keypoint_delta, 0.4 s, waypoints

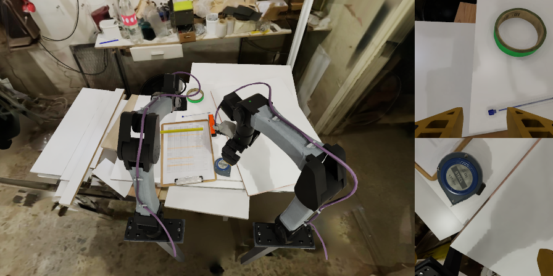R 116 685 407, -1 100 4, 62 -3 79, 93. L -130 742 688, 4 75 66, 100 -2 -4, 32. Camera 849, 0 83 56, 100 0 0

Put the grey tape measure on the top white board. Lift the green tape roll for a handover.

R448551505519499485496500500 L522535569496483517505483516
